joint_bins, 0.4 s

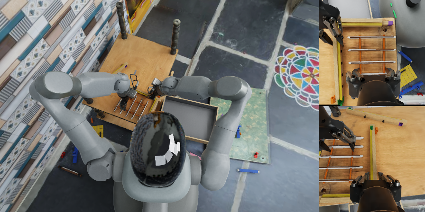R joints 52 77 -104 95 107 -24 -3, 477 106 374, 16 47 -87, 95 -33 0, 29. L joints 107 56 -52 -111 -46 19 43, 395 224 383, 0 0 -100, -95 32 0, 85. Camera -41 0 1533, 36 2 -93, 9 -100 2

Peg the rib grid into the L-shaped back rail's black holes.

131 125 128 131 128 127 127 89 128 128 128 128 128 128 128 114
